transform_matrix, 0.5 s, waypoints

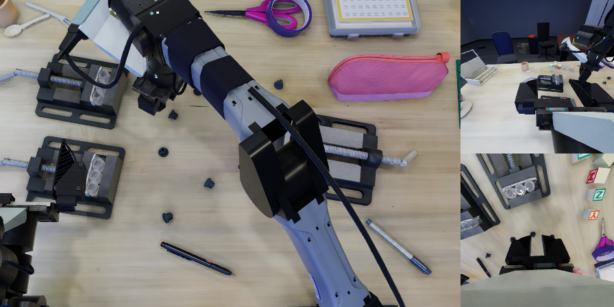R 407 60 55, 9 8 -99, 89 -45 5, 32. L 261 244 182, 100 -1 -5, -1 -100 -5, 97. Camera 8 -2 859, 33 -7 -94, -1 -100 7
right matrix: 0.443 0.892 0.094 0.407 0.889 -0.450 0.081 0.060 0.114 0.048 -0.992 0.055; gripper: 0.032
left matrix: 0.046 -0.009 0.999 0.261 -0.052 -0.999 -0.006 0.244 0.998 -0.051 -0.046 0.182; gripper: 0.097

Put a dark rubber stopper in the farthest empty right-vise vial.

right matrix: 0.432 0.901 0.048 0.398 0.900 -0.434 0.036 0.056 0.054 0.028 -0.998 0.041
left matrix: 0.044 -0.008 0.999 0.261 -0.052 -0.999 -0.006 0.244 0.998 -0.052 -0.045 0.182
